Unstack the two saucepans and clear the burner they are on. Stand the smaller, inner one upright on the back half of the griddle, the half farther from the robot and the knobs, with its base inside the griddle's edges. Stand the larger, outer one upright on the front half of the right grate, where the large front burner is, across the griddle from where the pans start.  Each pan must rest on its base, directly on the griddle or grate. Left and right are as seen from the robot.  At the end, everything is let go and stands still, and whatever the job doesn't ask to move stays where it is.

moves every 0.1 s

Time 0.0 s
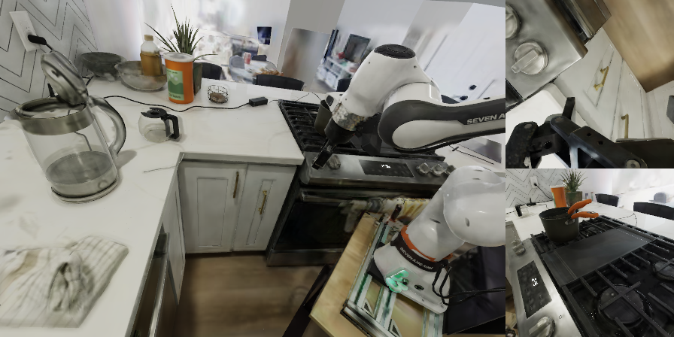C539 R573591386499596527453523415088e674496309

R507494508500498501469
R513489516500497502469
R521482525500494503472
R527475531500493504483
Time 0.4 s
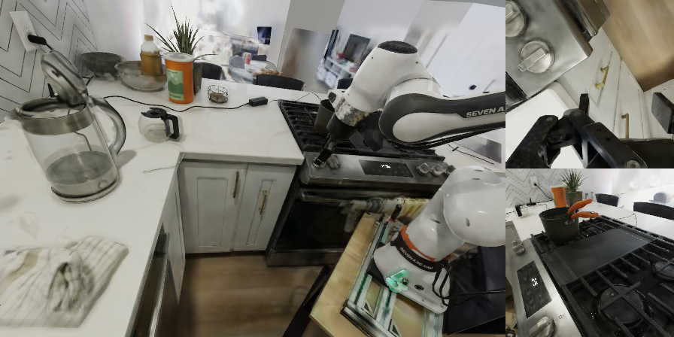C539 R575589390497597525455521413061e676496310

R525477527501494503493
R528476527502493502500
R531476528502493502500
R528480523501494501500
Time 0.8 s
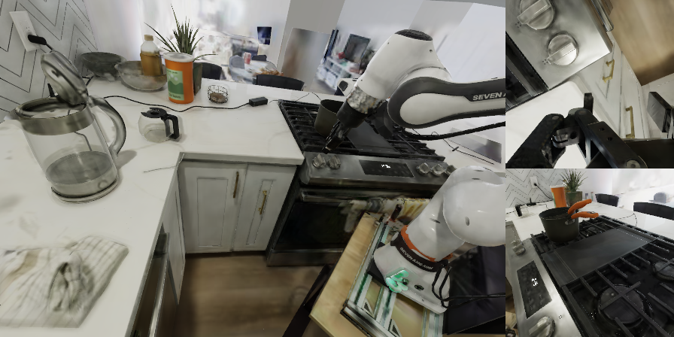C539 R581583398491597524459519411057e680498309

R530478525501494501500
R531475527501493501500
R527477524501494501500
R528475526500493501500
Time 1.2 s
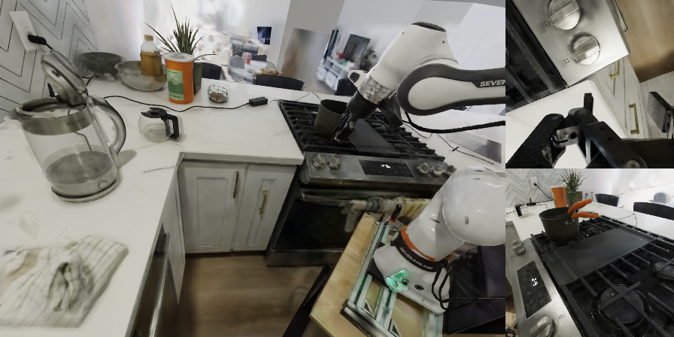C539 R588578405486596523464517408057e684500308

R530474528500493501500
R526477524500494500500
R528475527500494501500
R529474529500493501500
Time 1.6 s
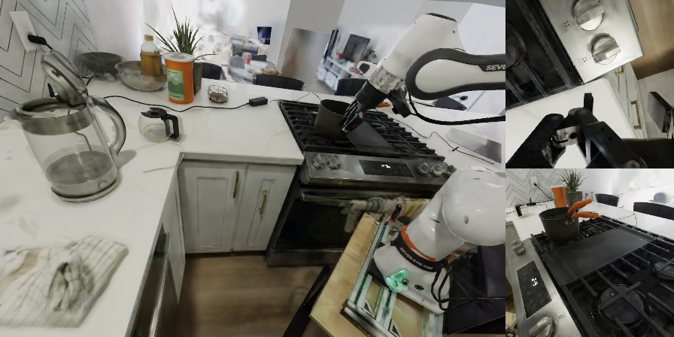C539 R594573412482596521469515406057e686501309

R526477525501494500500
R528476527500493500500
R529475528500493500500
R526478524500494500500
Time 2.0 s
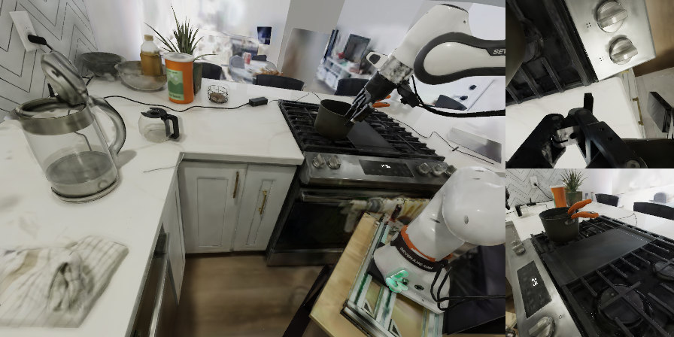C539 R601567420478595520474514404057e687501310

R527477528499493500500
R528477530499492500500
R523481526499493499500
R523481528498493500500
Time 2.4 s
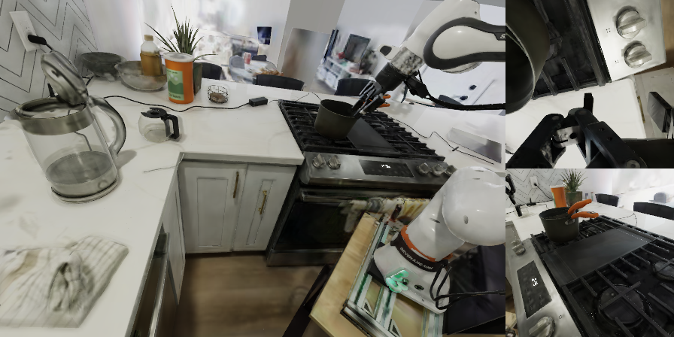C539 R608561427475595519479513403057e688501312

R523480530498492500500
R518483525498493500500
R520482528498493501500
R522482530497492501500
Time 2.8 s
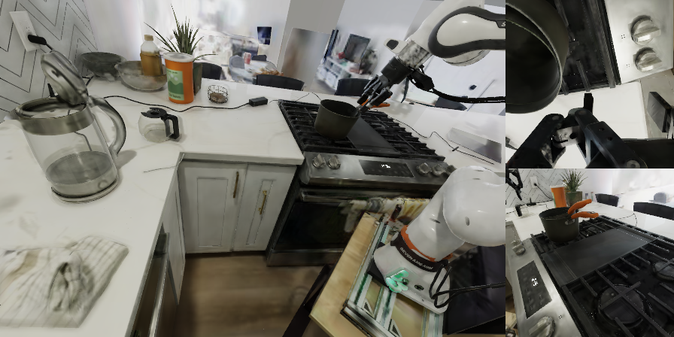C539 R615558435473595517485513402057e688500316

R517485524497493501500
R519484527497492502500
R520484530497491502500
R515486524497493502500
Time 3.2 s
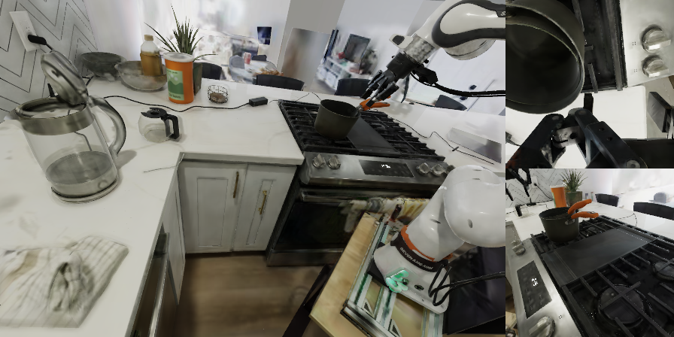C539 R621554443470594513491511401057e688499322

R518486528497493502500
R521485531496492502500
R516487525497493501500
R519487528497492502500
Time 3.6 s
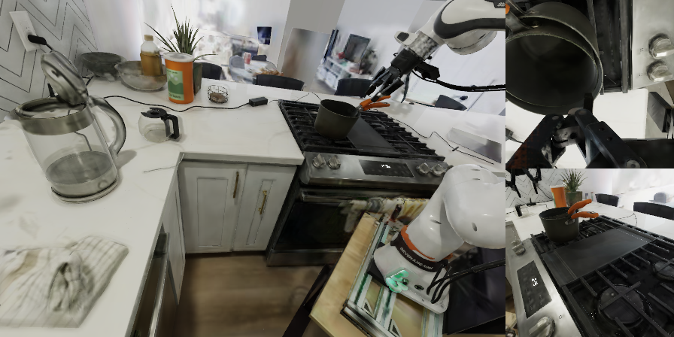C539 R628552450467594510496509400057e686497329

R521487531497491502500
R525487536497490502500
R529487540497490502500
R529488541497490502500
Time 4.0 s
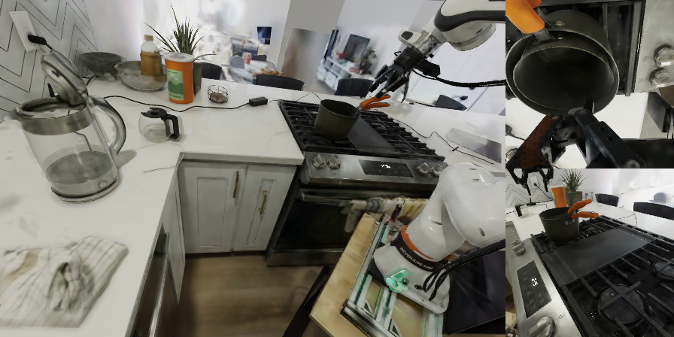C539 R635551459463593504504506400057e683496338

R529488541497490501500
R529489542497490501500
R529489541497490500500
R520487530499492499500
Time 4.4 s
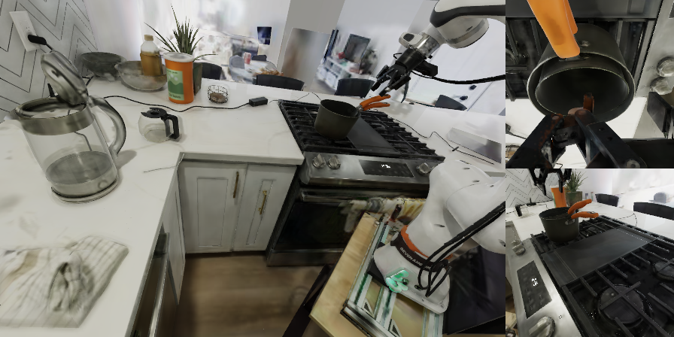C539 R643552469459591498512503401057e677495350

R518485526500492498500
R516485522500493499500
R517488520499493501500
R516491517499494502500
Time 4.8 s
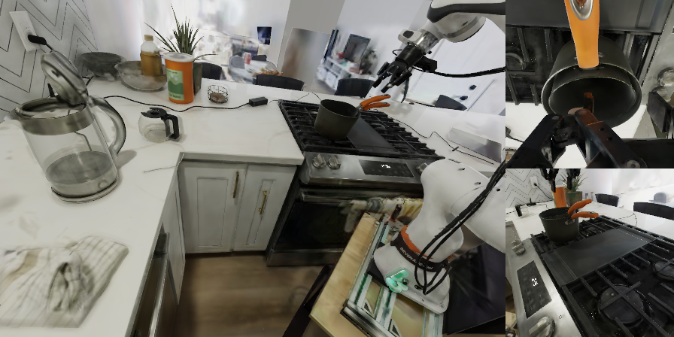C539 R648550476462592495517502401057e675497360

R514494515499494503500
R512495514499495504500
R510495513499495503500
R509495512499496503500
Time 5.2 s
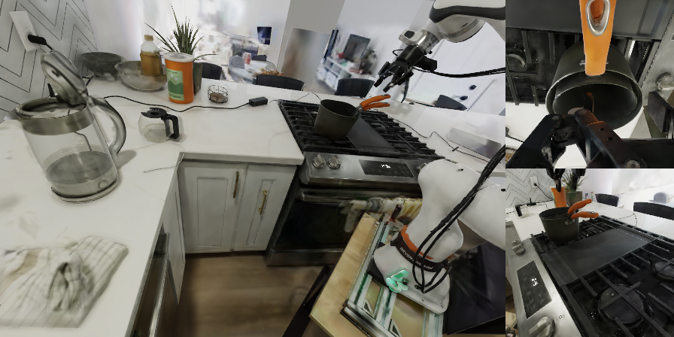C539 R651550480461592493521501402057e679501365

R508495511499496503500
R508495511499497502500
R508495510499497502500
R506495508499498502500
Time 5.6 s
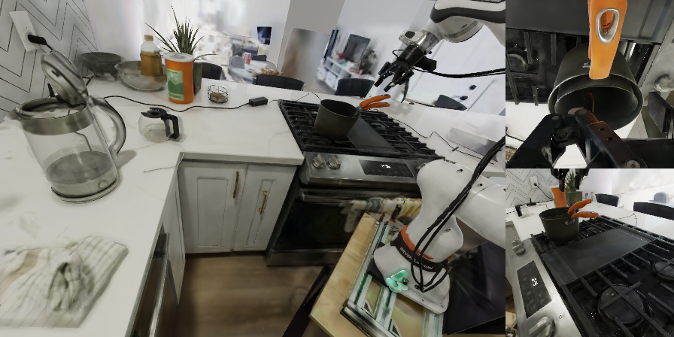C539 R653550482460591491523501403057e682504369

R504495506
R503496505
R502496504
R502496504
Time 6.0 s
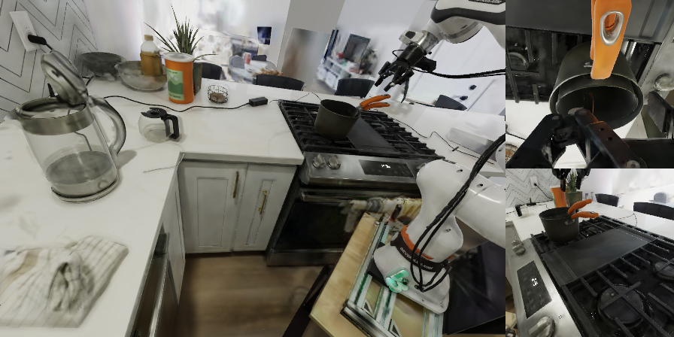C539 R654550483459591491524501403057e683505371

R502496503
R503496503
R503496503
R503496503
R503496503
R503496503
R502497503
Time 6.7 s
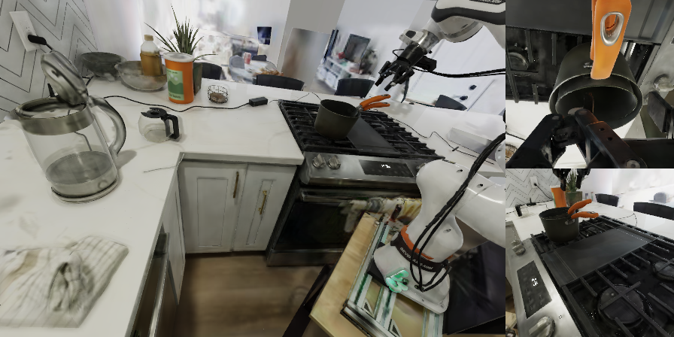C539 R654549483459591490524501403057e683506371

R501498503
R500499502
hold
hold
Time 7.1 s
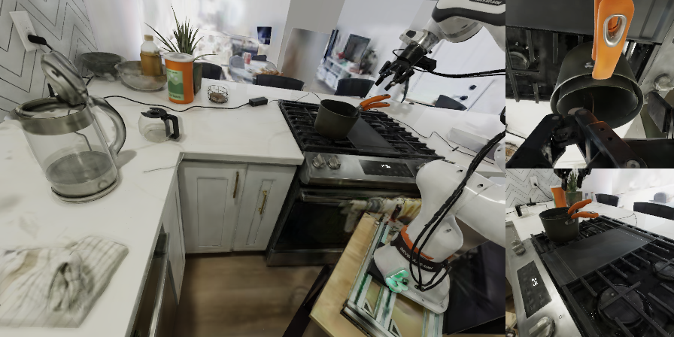C539 R654549484458590490525501403057e684507372

hold
hold
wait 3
R497509501501500503500
R494518502501500506500
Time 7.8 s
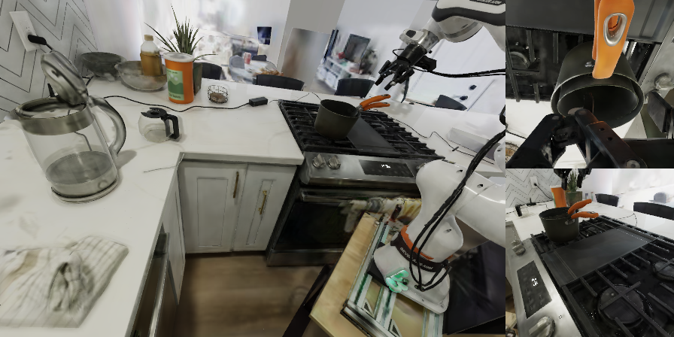C539 R654549484458590490524500403057e684507373

R489532504501500510500
R485540505502500512500
R485533503502500512500
R485529499502500511500
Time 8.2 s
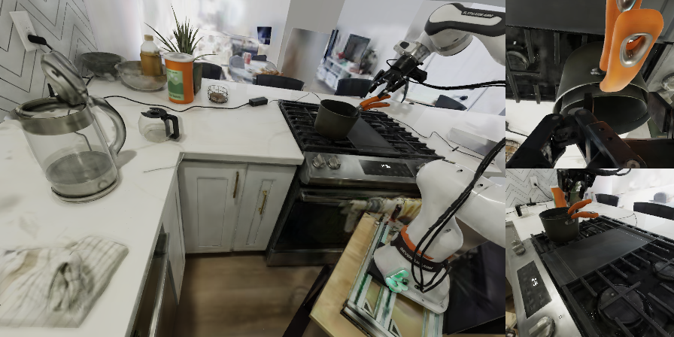C539 R652558485453587489524501403057e688509373

R485523497502500509500
R485521496503500508500
R486518496503500507500
R489513497503500506500
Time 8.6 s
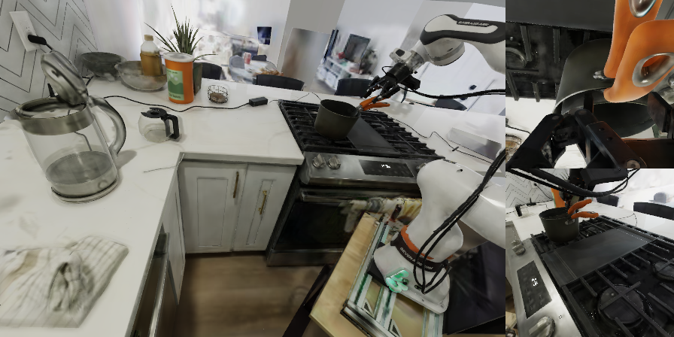C539 R649565485447584489523502403057e691511372

R491511496502500505500
R492510497503500504500
R492510497503500504500
R492510497503500503500
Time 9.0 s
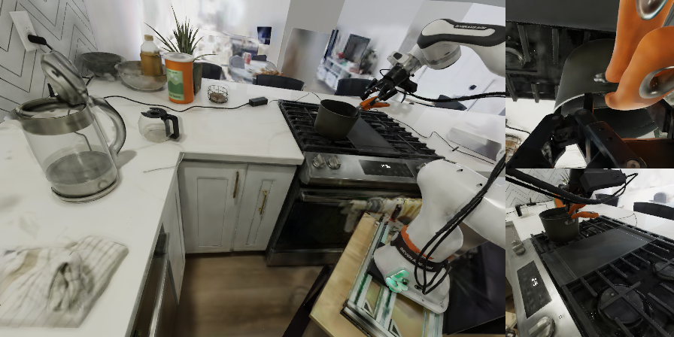C539 R647568485447584489523502403057e691511372

R492510496503500503500
R493511496503500503500
R494508496502500503500
R496506497502500503500
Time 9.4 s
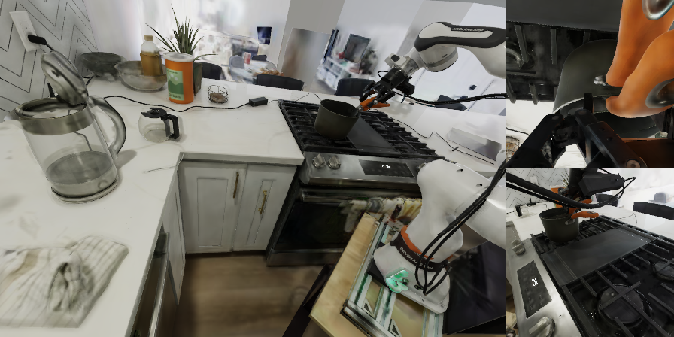C539 R646570484446584488523502403057e692511372

R497504497503500503500
R498503498503500503500
R498502498503500503500
R498502498503500503500
R497502498503500503500
R497502498503500503500
R497502498503500503500
R498502498503500503500
R498503498502500503500
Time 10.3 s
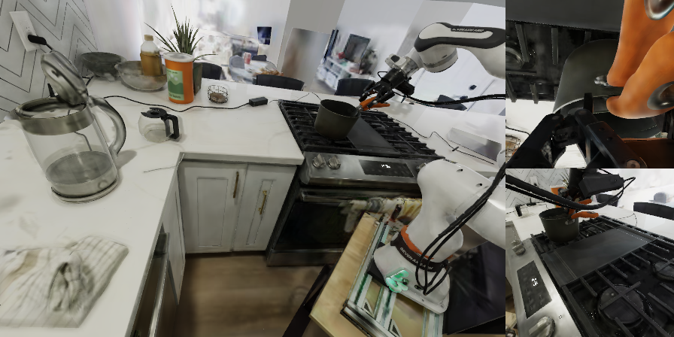C539 R646570484446584489524503403057e692511371

R498502497502500503500
R497502498502500503500
R497501498
R497501498
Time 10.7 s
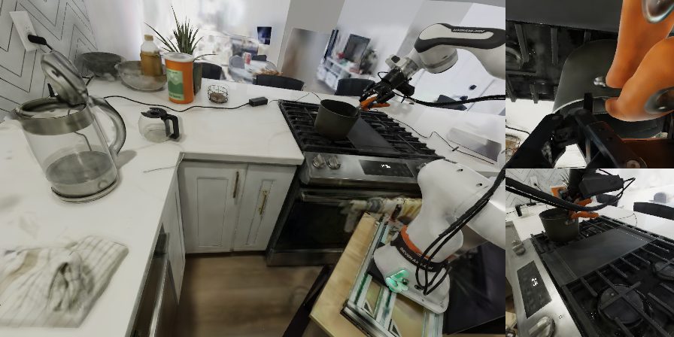C539 R646571484446583489524503403057e692511371

R497501498
R498501498
R498501498501500502460
R499501498501500501460
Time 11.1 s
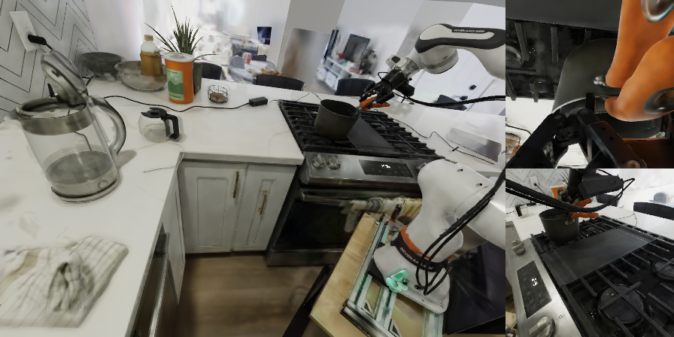C539 R646571484445583490523504403049e693511371

R498501499501500501460
R498501499501500501460
R499501499501500501467
R499501499501500501472
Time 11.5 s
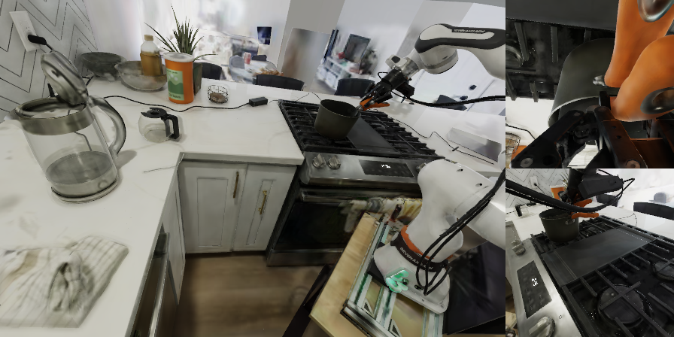C539 R646571484445583490524504403029e693511371

R499501499501500501472
R499501499501500501472
hold
hold
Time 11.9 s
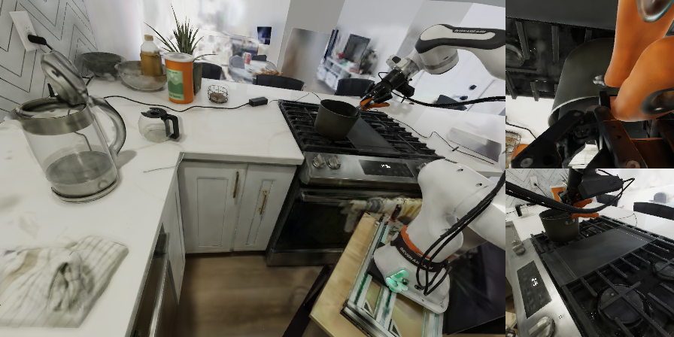C539 R646571484444583491524505403029e693511370

hold
hold
R500498500498500504490
R501495500497500507490
R502491500495500512490
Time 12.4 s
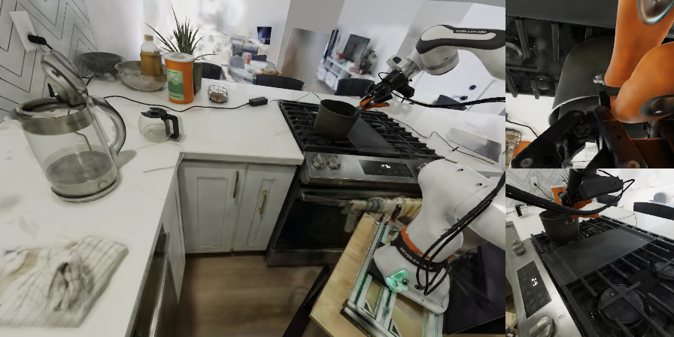C539 R646571484443582491523505403029e693511370

R503487501493500516490
R505483501492499517490
R506479503492499516490
R505470505494499514490
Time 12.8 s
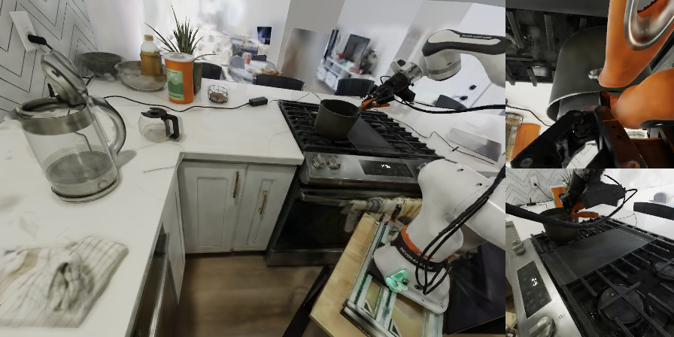C539 R647570483432573487522502402029e698515372

R502461506495499512490
R499447506496499508490
R497437505496499505490
R496427504496500504490
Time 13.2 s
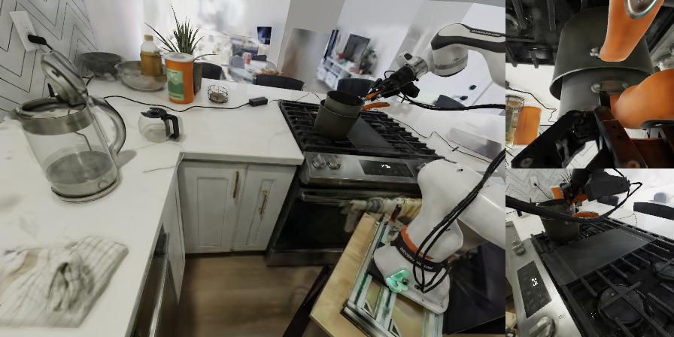C539 R648560484428568485523502403029e699518374

R497422503497500503490
R498426502497500503490
R500431502497500503490
R500445502497500503490
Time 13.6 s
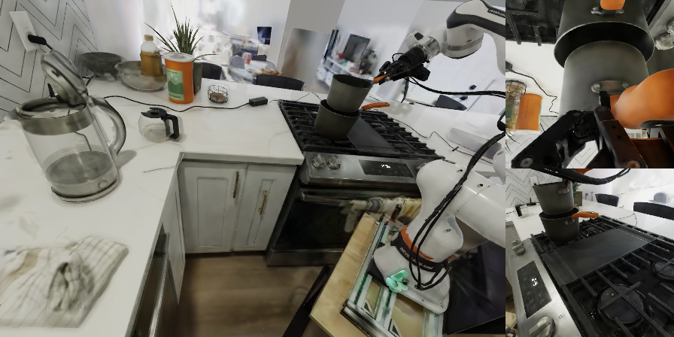C539 R648544484428568485523502403029e696518377

R500456502497500503490
R499474501496500503490
R500487501496501503490
R500496501496501502490
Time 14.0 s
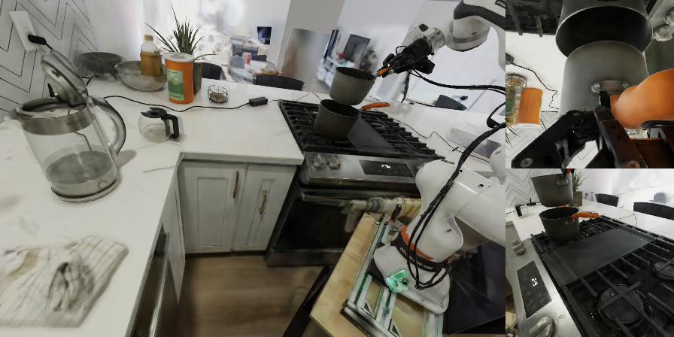C539 R647536484428567484523502403029e694518380

R500499501497501502490
R499500500497500501490
R499501500
R499500500
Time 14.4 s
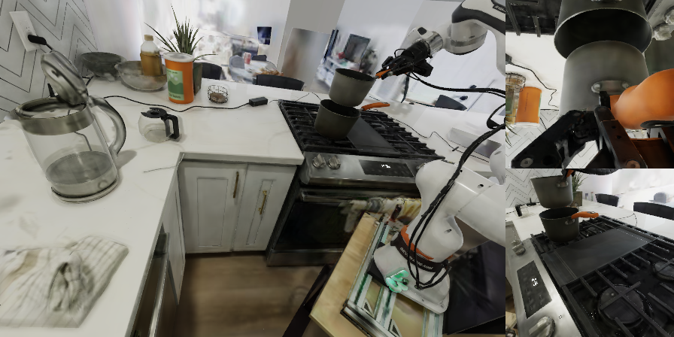C539 R648538484427566483524501403029e695519380

R499498501
R499496501
R500494501
R500494501
R500494501
R500494501
R500493502
R500493502
R500493502
R500493502
R500493502
R500493502
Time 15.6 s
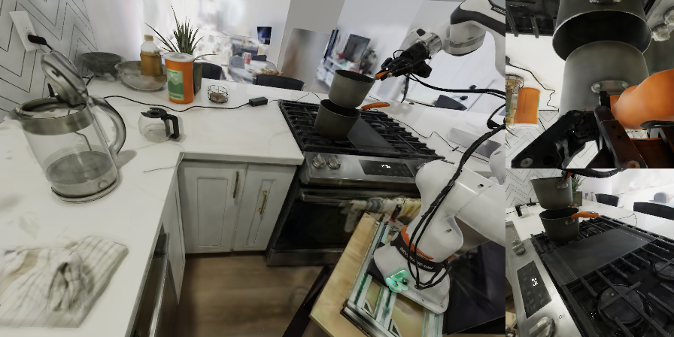C539 R647539484427566482524501403029e695520380

R500493502
R500493502
R500495501
R500497500
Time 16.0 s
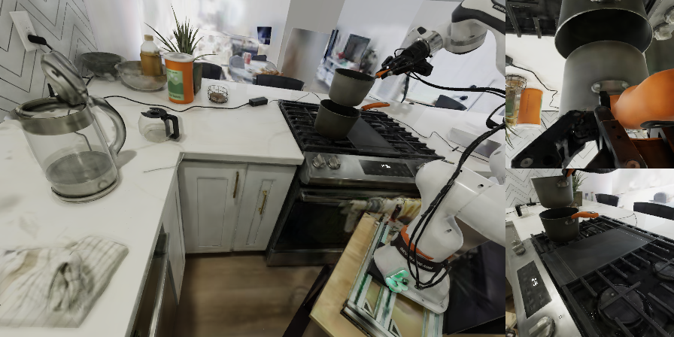C539 R648538485427566483523501403029e695520380

hold
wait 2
R507498505499503501490
R515498511500506501490
R525498520500510501490
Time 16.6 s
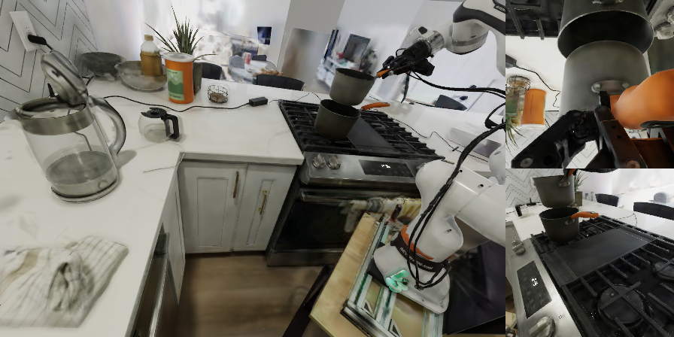C539 R649538485427566485521500402029e695520381

R532499527500513501490
R536499532501516501490
R536499536501517501490
R534498537502517501490
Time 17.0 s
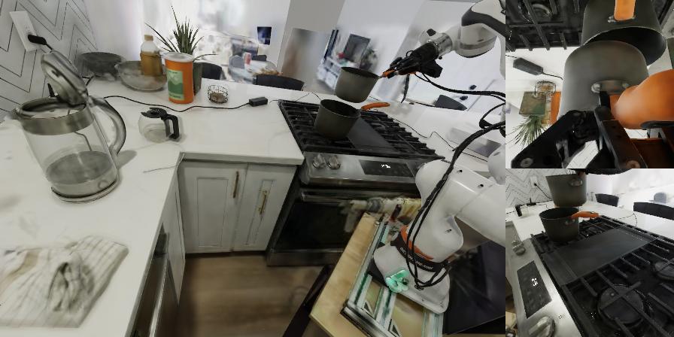C539 R659538492425566494507500400029e697523382

R533498538502517501490
R532498539502518501490
R532498539502518500490
R532501539502518500490
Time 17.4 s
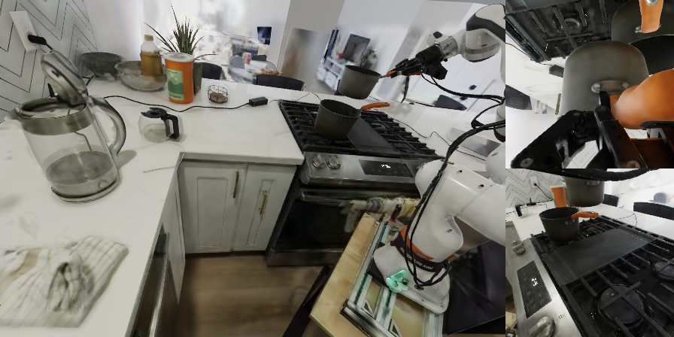C539 R671539503424564509487500401029e698527384

R532504539502518499490
R530510538502517499490
R529515537502517499490
R526521534502515499490
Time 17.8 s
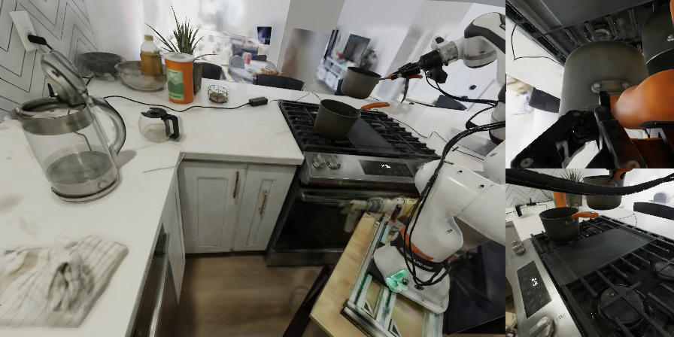C539 R680543513427564522471499404029e699530386

R524525532502514499490
R520530527502512498490
R517534524502511498490
R513538518502509497490
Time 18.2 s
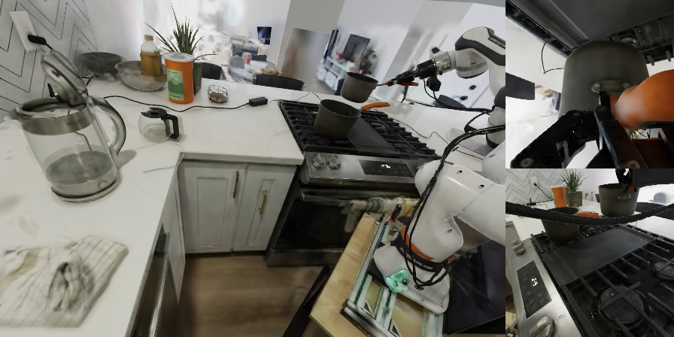C539 R686551521429563530460499408029e701533387

R512540513502508497490
R510542507502506497490
R509541504501504497490
R506530500502503497490
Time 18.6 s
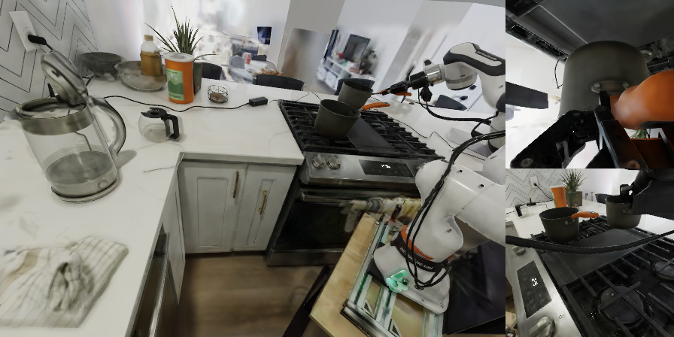C539 R689566525431563535454498411029e704537385

R505526499502502497490
R504522498503501496490
R504520497503500496490
R504518497503500496490
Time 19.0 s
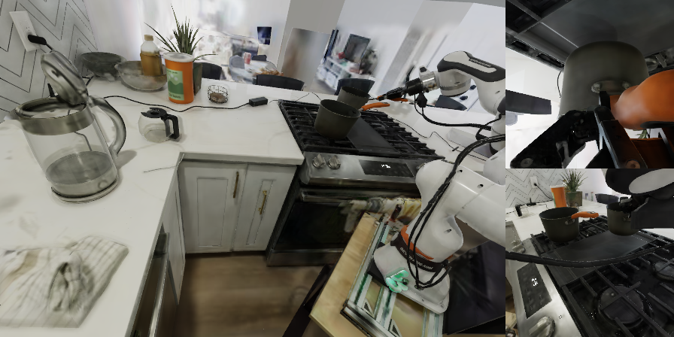C539 R689572526431563536452497412029e706538384

R504514496503499496490
R504511496503499496490
R505510496504499496490
R505510497504499496490
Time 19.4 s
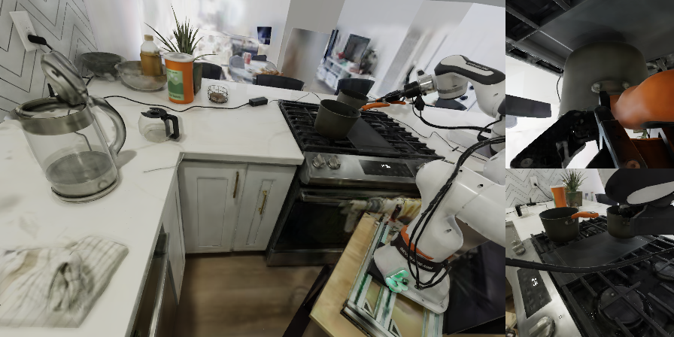C539 R688576526431563536452497412029e707539384

R505511497504499496490
R505511497504499496490
R505510497504499496490
R505506496504499496490
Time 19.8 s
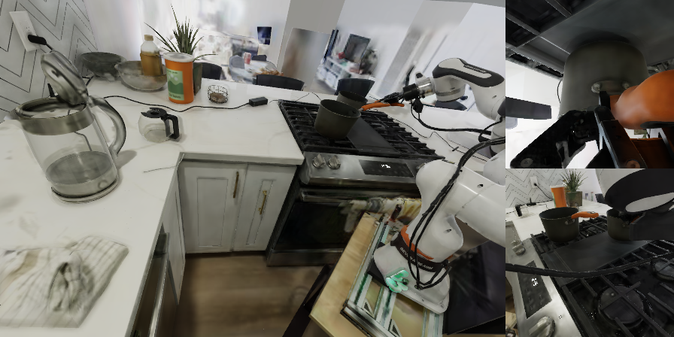C539 R688579526431563536452497412029e708540384

R505503496504499496490
R505502496503499496490
R504502496503499496490
R504502496503499496490
R504502496503499496490
R504502496503499496490
R504502496503499496490
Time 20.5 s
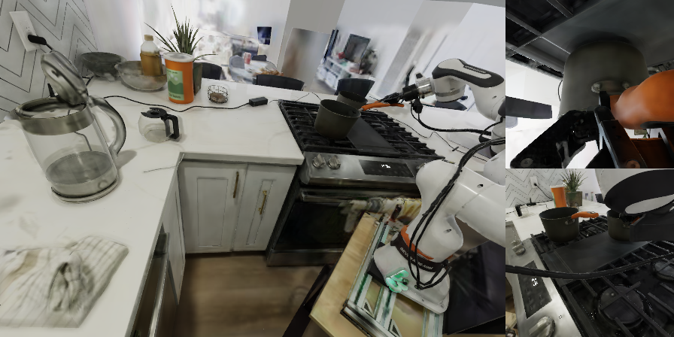C539 R689579526431563536452498412029e708540384

R504502495503499496490
R503501494501499496490
R502501495500499497490
R502501495
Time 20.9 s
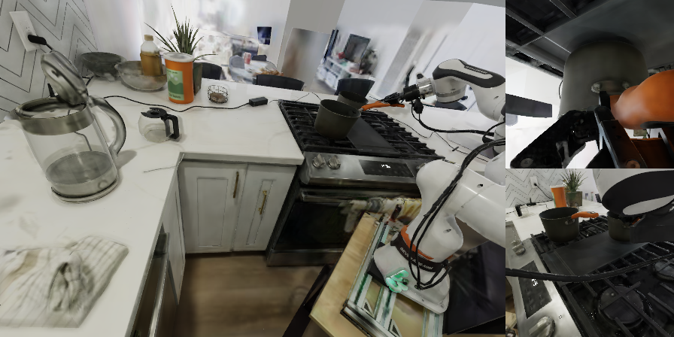C539 R689579526432563538452501412029e709540382

R501501496
R501501496
R501501496
R501501496
R501501496
R501502497
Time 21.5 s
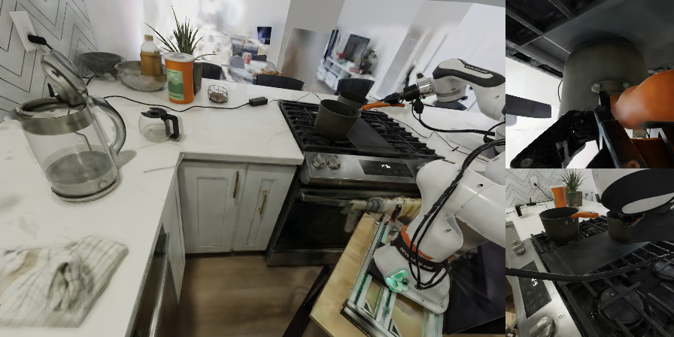C539 R689579525432564537453501412029e709539382

R502502498
R502502499
R502502499
R502502499
R502502499
R502502499
R502502499
R502502499
R502502499
R501501499500500499529
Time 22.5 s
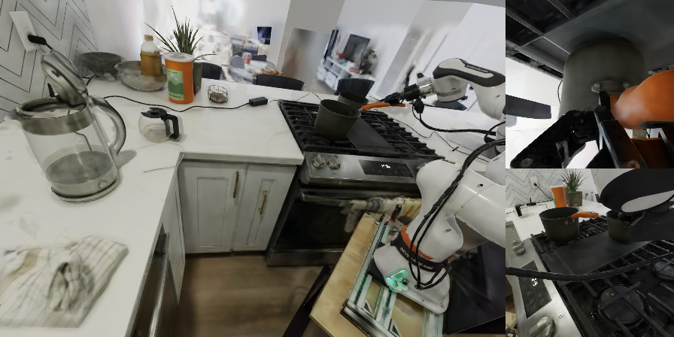C539 R689579525433564537453501412029e709539382

R501499499500500499529
R501490499499500498529
R500481499499501497520
R499464499497500495510
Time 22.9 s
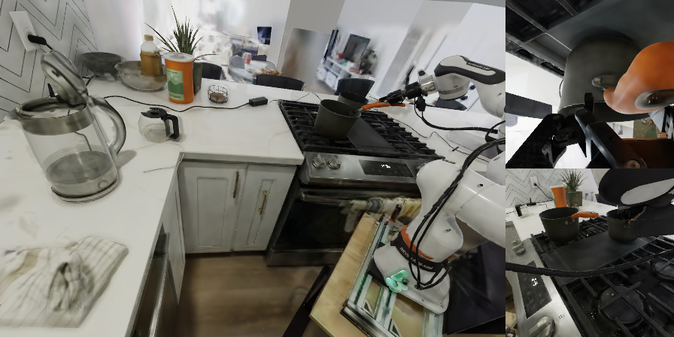C539 R690575525435566538453504412057e708536381

R498449498496500494500
R490446489495495493500
R483449481494490492500
R476467474494486493500
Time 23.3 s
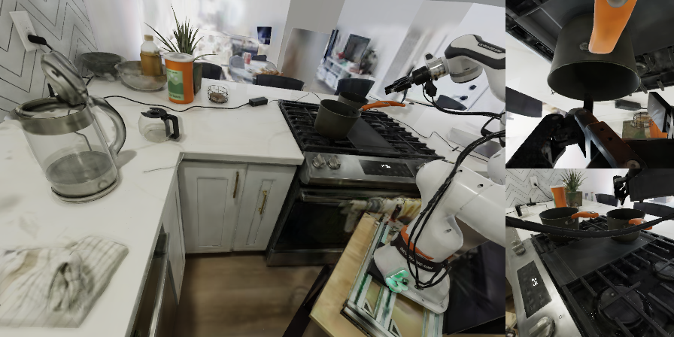C539 R687559520438572532459505409058e703530382

R474482471494483494500
R474494469496481496500
R475500468497480497500
R475501467497479497500
